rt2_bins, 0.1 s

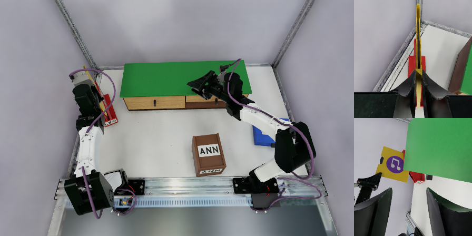R 387 -27 257, 69 70 -18, 12 -37 -92, 52. L 364 424 271, 89 41 -21, 42 -91 3, 8. Camera -178 35 956, 50 1 -87, -1 -100 -2

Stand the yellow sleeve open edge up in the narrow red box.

0 128 128 128 128 128 128 112 125 126 120 130 124 127 255
